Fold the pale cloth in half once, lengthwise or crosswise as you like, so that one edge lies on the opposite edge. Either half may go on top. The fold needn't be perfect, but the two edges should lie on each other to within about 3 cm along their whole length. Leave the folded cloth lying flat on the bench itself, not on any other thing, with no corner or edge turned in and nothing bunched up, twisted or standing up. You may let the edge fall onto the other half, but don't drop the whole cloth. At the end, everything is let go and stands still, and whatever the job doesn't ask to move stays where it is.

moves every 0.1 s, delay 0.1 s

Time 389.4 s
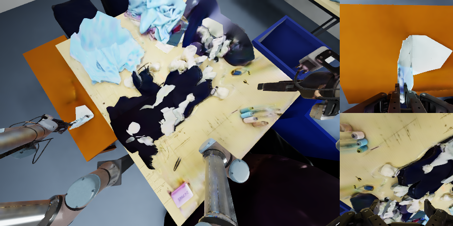C576 R602585303495587549401501489087 L301707277528591532435493576010

L457486579487490495490
L454500581484491494490
L454517580482493493490
L454530578480494493490
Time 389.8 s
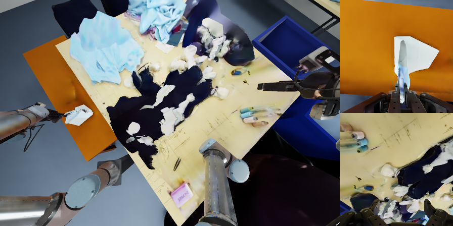C576 R602585303495587549401501489087 L290704295529592525429504570010

L457545573478495493490
L460556568477496494490
L466567559477496495490
L470575551477497497490
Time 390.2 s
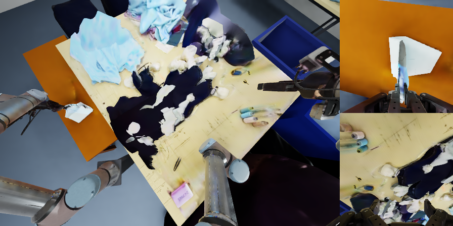C576 R602585303495587549401501489087 L279715313534594510426520565010

L478572539480497498490
L484567529483498500490
L489557520486498501490
L492550514489498502490
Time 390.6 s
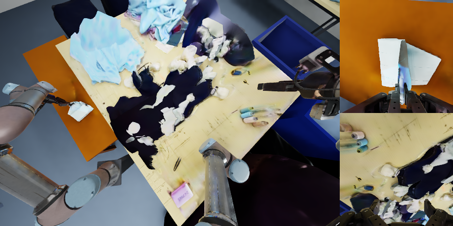C576 R602585303495587549401501489087 L272729323534594497425530559010

L500500500500500500491
L500500500
L504493495
L504489494
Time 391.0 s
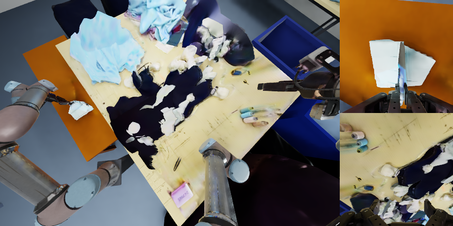C576 R602585303495587549401501489087 L272730324534594496425529559009

L501485495
L499486497
L498488498
L499492498
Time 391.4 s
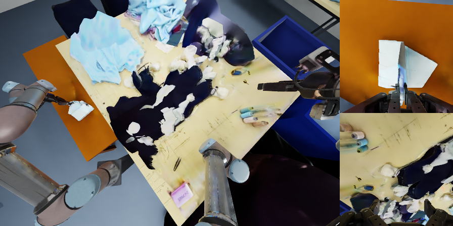C576 R602585303495587549401501489087 L272727323534594497425530559009

L499496498
L500498499
hold
hold
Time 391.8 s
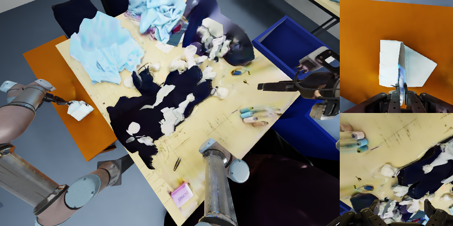C576 R602585303495587549401501489087 L272726323534594497425530559009

hold
L499499500500500500527
L499499500500500500527
L498499501500500500527
L498498502500500500527
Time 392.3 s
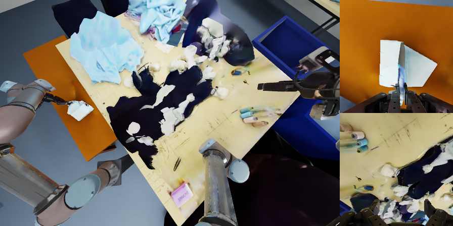C576 R602585303495587549401501489087 L272726322535594497425530559018

L493502507500500500518
L489506512
L484512517
L481516520
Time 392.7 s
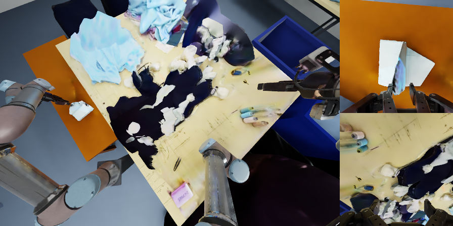C576 R602585303495587549401501489087 L270726324534594497425530559036

L479518522
L478520523
L479520521
L480520520
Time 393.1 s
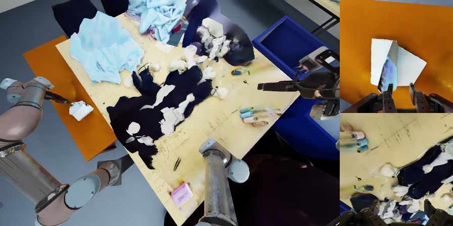C576 R602585303495587549401501489087 L264729330535594497425530559036

L486515514
L491511509
L495508505
L498506502
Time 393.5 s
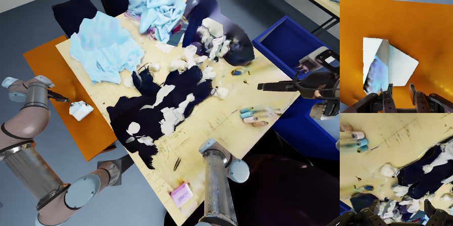C576 R602585303495587549401501489087 L261732333535594497425530559036

L499504501
L500504500
L500503500
L500502499
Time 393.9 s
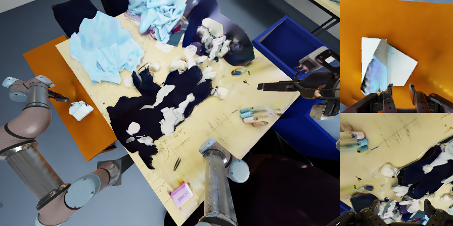C576 R602585303495587549401501489087 L261733334535594497425530559036

hold
hold
hold
hold
L501490500503503502539
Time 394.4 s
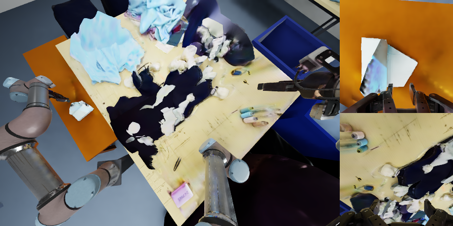C576 R602585303495587549401501489087 L261733333535594497425530559036

L501480500506507504539
L506467495509509506539
L510458491511510508539
L519461481510507508527
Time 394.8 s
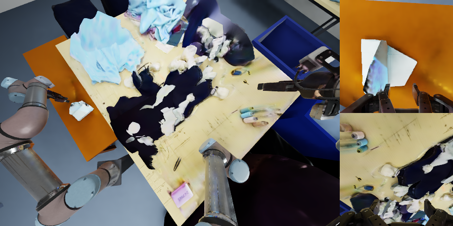C576 R602585303495587549401501489087 L261729332532595499427525564062

L526465474509503508513
L531479467508501507500
L535491463508500507500
L532509466507500506500
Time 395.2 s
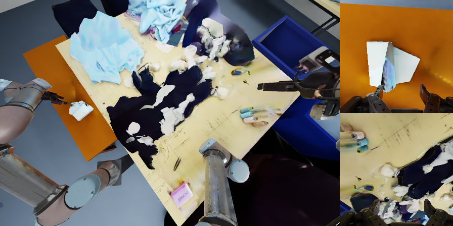C576 R602585303495587549401501489087 L267722326525597506428515568075

L529523470506500506500
L519536481505499505500
L510544491505499505500
L499540504503499503500
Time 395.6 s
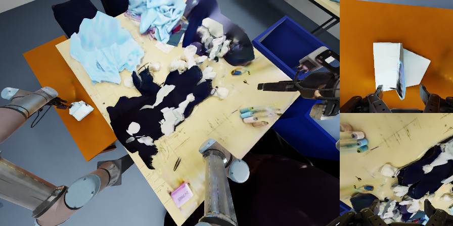C576 R602585303495587549401501489087 L273728319521597511427508568075

L491537513502500502500
L484526520
L479516526500500500500
L477509528499501499500
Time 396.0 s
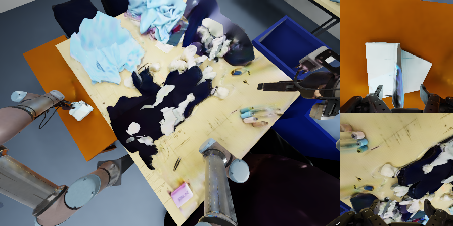C576 R602585303495587549401501489087 L271736322519597512427506568075

L477506529498501498500
L476505529497501497500
L476506528497501497500
L477507526497501497500
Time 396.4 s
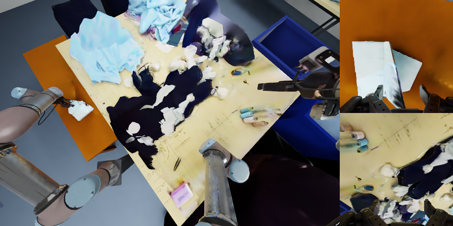C576 R602585303495587549401501489087 L264738330521597510428509568075

L479508525497501497500
L485506518498501497500
L490504512
L495502507
